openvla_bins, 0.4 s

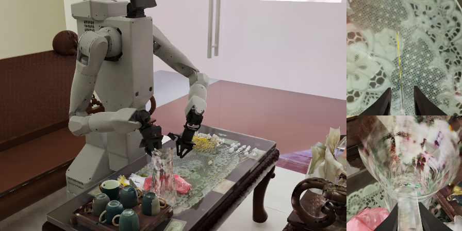R -65 183 1608, 37 79 -49, -89 16 -42, 20. L 37 206 1950, -35 92 17, -42 -31 85, 27. Camera 912, 0 -94 -34

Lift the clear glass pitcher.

127 128 127 127 128 127 0 123 134 123 129 121 126 77
